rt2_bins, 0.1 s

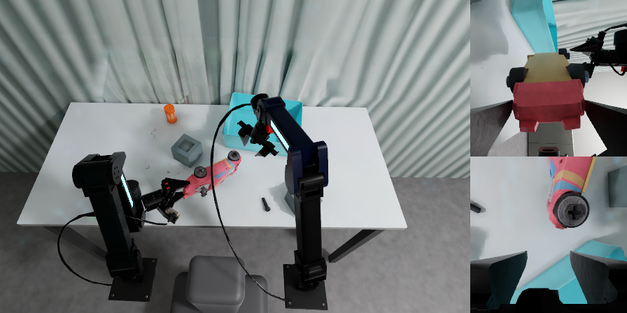R 427 -87 177, 5 22 -97, 62 75 20, 53. L 276 137 138, 50 -85 -17, -4 -21 98, 91. Camera -142 -32 1003, 54 0 -84, 4 -100 2

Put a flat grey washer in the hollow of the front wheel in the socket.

0 131 112 119 124 128 128 114 129 131 133 124 138 131 116
